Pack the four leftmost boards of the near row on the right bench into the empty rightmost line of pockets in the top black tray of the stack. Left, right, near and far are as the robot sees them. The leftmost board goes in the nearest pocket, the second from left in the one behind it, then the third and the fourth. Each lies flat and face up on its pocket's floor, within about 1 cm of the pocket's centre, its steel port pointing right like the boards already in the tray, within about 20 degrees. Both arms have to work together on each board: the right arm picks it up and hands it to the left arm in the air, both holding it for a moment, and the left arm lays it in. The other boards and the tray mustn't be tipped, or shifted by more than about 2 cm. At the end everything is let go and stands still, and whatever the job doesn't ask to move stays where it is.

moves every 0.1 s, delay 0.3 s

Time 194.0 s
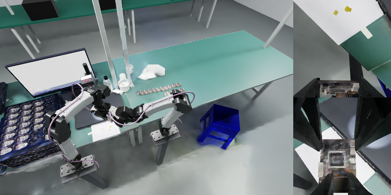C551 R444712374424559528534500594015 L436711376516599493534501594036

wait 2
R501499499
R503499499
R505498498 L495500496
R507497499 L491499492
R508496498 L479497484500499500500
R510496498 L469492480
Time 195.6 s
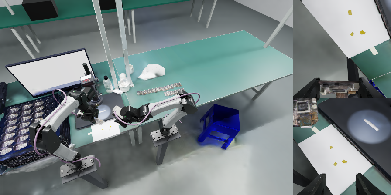C551 R451709373423557527533500594029 L417708368517599497522499598036

R519500506500505499500 L455495486497493502500
R519500506500505498500 L456495487497493502500
R519501506501505498500 L456495489498493502500
R518500506501505498500 L457494490498493502500
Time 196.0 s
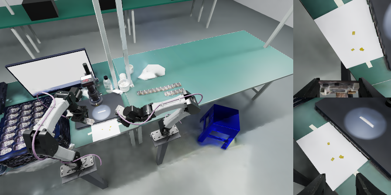C551 R456708373423558528535500594029 L403706367517599500509499600036

R519501507501505498508 L456493493499493503500
R519501508500506498508 L457491496499493503500
R519502508500506498512 L456492499498492502500
R518502508501505498508 L456495500497492502500
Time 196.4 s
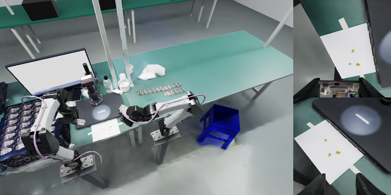C551 R461707374424557530537500593031 L389705365517599501496500600036

R519503508501505498512 L456497501497492501500
R518502508501505498509 L457497501497493502500
R518502508501505498513 L457496503498493502500
R518502509501505498509 L458497504497493501500
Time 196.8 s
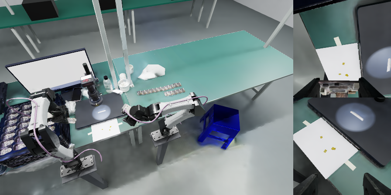C551 R466707375425557532539501592045 L374703366515599504483499598036

R519502509501505498513 L458498505497493501500
R519502510500505498509 L458499506497493501500
R519503510500505498513 L459500507498494501500
R519503510500505497508 L459501508498494502500
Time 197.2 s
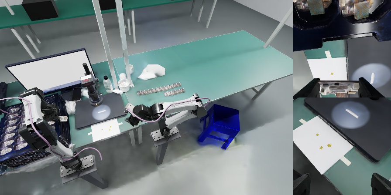C551 R470706376425557533541501591061 L360702369513599505472499596036

R518505509501505497511 L462502509498496502500
R516504508500505497507 L467503509498498502500
R514503508500504498500 L473503507498499501500
R515502509501504498507 L478503505498500501500
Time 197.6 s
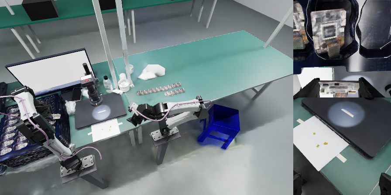C551 R475705378425556534542501591077 L346703374511599507463497593036

R517502510501504498507 L482503503
R517503508501503498500 L485503502498501501500
R515503508500502497500 L487503501
R513504506500501497500 L489503500
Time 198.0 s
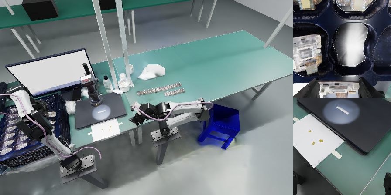C551 R479705379426556536544501590086 L338703378509599509461496592036

R511504505501501497500 L489503500
R511503503 L489503499498501500500
R511503503501500497500 L489503500
R510502504 L491503499
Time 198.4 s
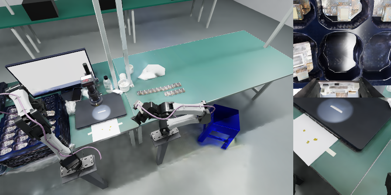C551 R483705382426556538547502588088 L335704380509599509461495592036

R507502503 L494503498
R504502501 L496503496
R503501500 L497503496
R502500500 L497503496
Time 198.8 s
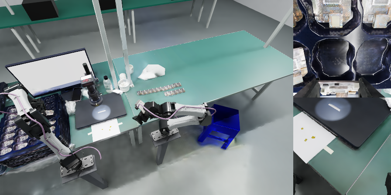C551 R485706383427557538547501588088 L333704381508599510461494592036

R502500501 L496503496
R502499501 L497502496
R501499501 L498501497
R501498501 L500500498
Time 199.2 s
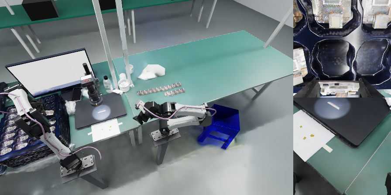C551 R486706383428557538547501588088 L332704381509599509461495592036

R500497501
R500497501
R500497500
R500497500
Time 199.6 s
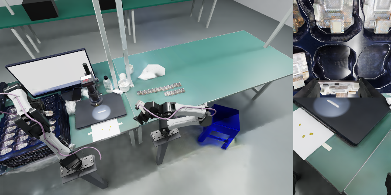C551 R486707383428558538547500588088 L331705380508599508462496592036

R500497500
R500497501
R500497501
R500497501
R499498500
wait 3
L501505499499500499500
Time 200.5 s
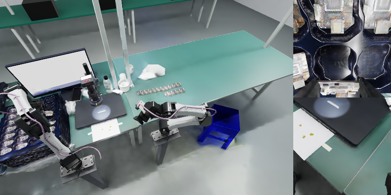C551 R486706383428558538547500588088 L331705380508599508462496592036

L501510499498500498500
L501510499498500498500
L501513499497500497500
L501514499497500497500
L501515498497500497500
L502513498497500497500
L501512499
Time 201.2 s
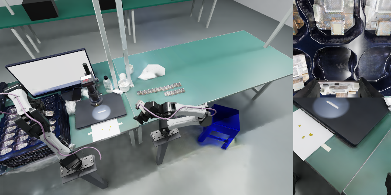C551 R486706383428558539547500588088 L331706380509599507462497592036

L500512499
L501512499
L500511500
L498508502
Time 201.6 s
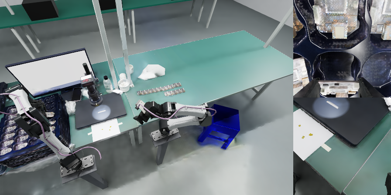C551 R486706383428558539547500588088 L332708380512599504462501592036

L497505504
L496504504502500502500
L496504504502500502500
L496503504
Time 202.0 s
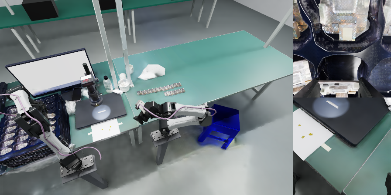C551 R486706383428558539547499588088 L333710379514599502462504592036

L497501503
L498500502
hold
L500498500
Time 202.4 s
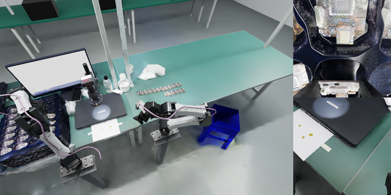C551 R486706383428558539547500588088 L332712379513599503462503592036

L500497500
L500497499
L500497499
L500497499
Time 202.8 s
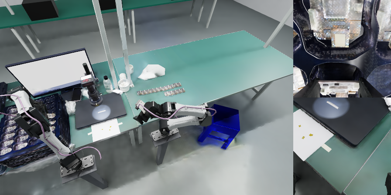C551 R486706383428558539547500588088 L332712380513599503462502592036

L501497499
L501497499
L500497499
L500497499
L501498499
L501498499
L500498499
L500499500
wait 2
L500500500500500500514
L500500500500500500505
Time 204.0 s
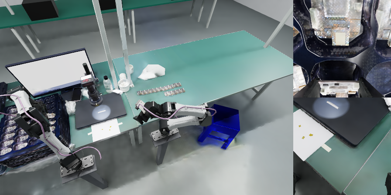C551 R486706383428558539547500588088 L332712380512599504462501592036

hold
L500500500500500500495
hold
hold
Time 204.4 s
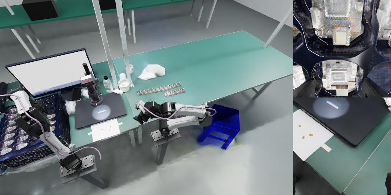C551 R486706383428558539547500588088 L332711380512599504462501592043

hold
L500495500
L501489499
L505479496500500505500
L509472493500500510500
L516470486498499513511
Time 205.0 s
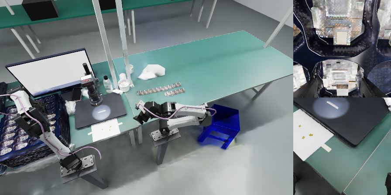C551 R486706383428558539547500588088 L332711380512599504462501592041

L522470483496499515511
L524479480494498514526
L520487481492497513520
L513495484493496510511
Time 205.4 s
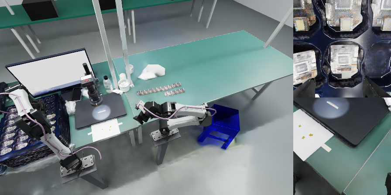C551 R486706383428558539547500588088 L334702377502600505463496593047

L509498487494495509515
L508500489495496508515
L508499491496496507508
L506499493498497506500
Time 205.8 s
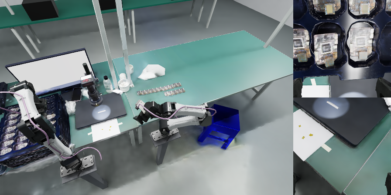C551 R486706383428558539547500588088 L342695372489599501464495593073

L504500494498497505500
L504501494498497504506
L504501496498498504506
L505501496499498504500
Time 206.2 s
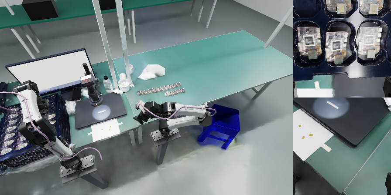C551 R486706383428558539547500588088 L345694369483599498463495593084

L504502496499498503500
L502502498499498502500
L500503500
L500505501
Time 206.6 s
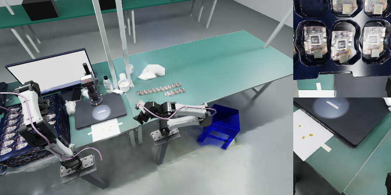C551 R486706383428558539547500588088 L346693367480598498463495593088

L500505501
L500505501
L499504502
L499502502
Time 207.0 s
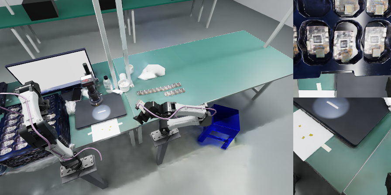C551 R486706383428558539547500588088 L347692367479598497462494592088

L499502502
L499502502
L499502502
L499501502
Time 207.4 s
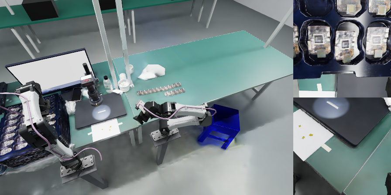C551 R486706383428558539547500588088 L347693367479598496461495592088

hold
hold
hold
L498506504499500499479
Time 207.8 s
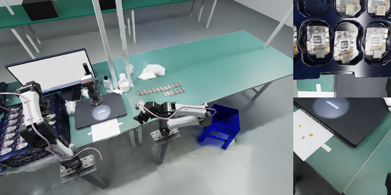C551 R486706383428558539547500588088 L347693367478598497461495592088

L496511508497500498479
L494521511494501495460
L494525513492502493460
L494524513493502493467
L496513509496502495486
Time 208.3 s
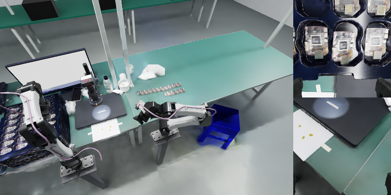C551 R486706383428558539547500588088 L346695368480598495461497592062

L498508507498502496495
L500506505499503496500
L501508504498503495500
L501509504497502495500
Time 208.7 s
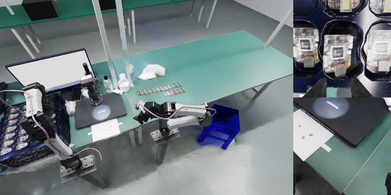C551 R486706383428558539547500588088 L345704371485598485462509592023

L501508503498502495500
L502507502498502495500
L502506501498502495500
L503508501498502495500
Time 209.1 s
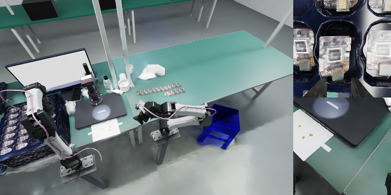C551 R486706383428558539547500588088 L344707371487597482463512592022

L503507501498501495500
L504505501499501496500
L504503500500501496500
L504502500500501496500
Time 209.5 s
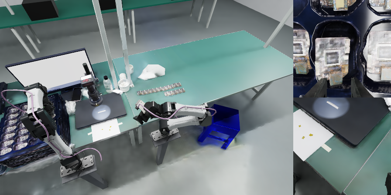C551 R486706383428558539547500588088 L344709372489597479464515592022

L504502500500501496500
L504502500500501496500
L504501499500501496500
L503501499
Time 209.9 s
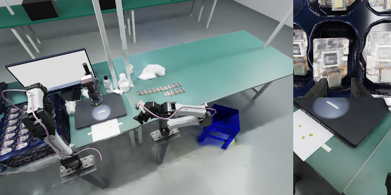C551 R486706383428558539547500588088 L344709372489597479464516592022

L502500498
L500500498
L500499497
L499499498
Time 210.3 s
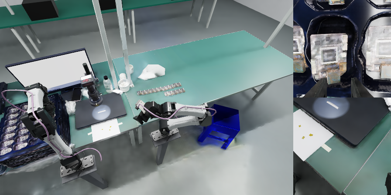C551 R486706383428558539547500588088 L345710373491598480466516593022

L499499499
L500499499
hold
hold
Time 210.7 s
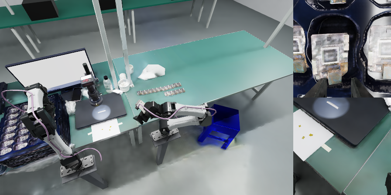C551 R486706383428558539547500588088 L345710372493598479466517592022

hold
L500501498498500500500
L500504497497500499500
L500506496496500499500
L501507495496500499500
L501506495496500499500
L501506494496500499500
L501507494496500498500
L501507493496500498500
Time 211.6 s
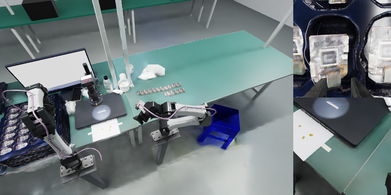C551 R486706383428558539547500588088 L345711372493597478466519592022

L501506493496500499500
L502505494496500499500
L502504495497501499500
L502504495497501499500
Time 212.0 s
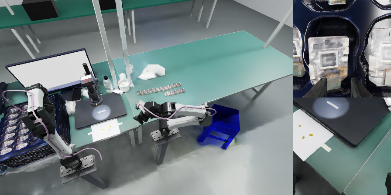C551 R486706383428558539547500588088 L345712372494597477466520592022

L502504495497501499500
L502503496
L501501497
L500501498
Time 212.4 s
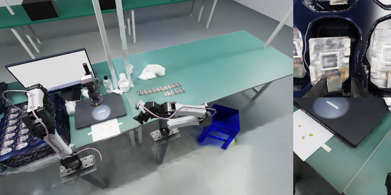C551 R486706383428558539547500588088 L345712371495597476466521592022

L500500498
L501500498
L500500498
L501499498
L501499498
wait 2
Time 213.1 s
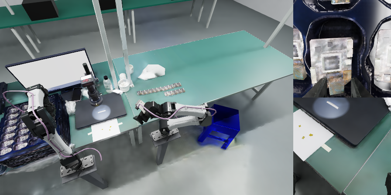C551 R486706383428558539547500588088 L345713371495597475467522592022

L501499499
hold
hold
hold
L501499498
L501499498
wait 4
L501500499
L500501500
L499501501499500500495
L499502501499500500495
L498502502
L498502502
L498502503
L498502503
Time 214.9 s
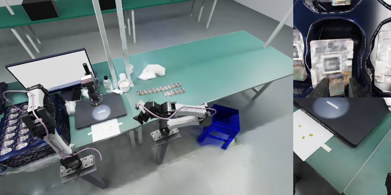C551 R486706383428558539547500588088 L345713371495597474467522592018

L497502503
L497502503
L498502503
L498502504
L498502503
L497502503
L497502503
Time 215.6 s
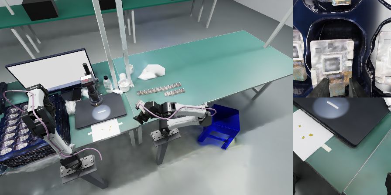C551 R486706383428558539547500588088 L345714371495596473467524591018

L498502503
L498502504
L498502503
L497502503
L497502503
L498502503
L498501504
L497500504
L497500504
L497499504
L497499504
L497499504
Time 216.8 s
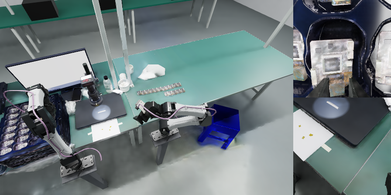C551 R486706383428558539547500588088 L345714371496596472467525591018

L497499504
L497499504
L497499504
L497499504503499502500
L497499504502499502500
L497500504
L497499504
L497500504
L498500504
hold
L503497499
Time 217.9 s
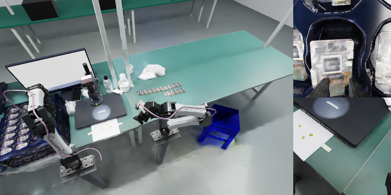C551 R486706383428558539547500588088 L344714371495596473467524591018

L503497499
L503498498
L503498498
L503498498
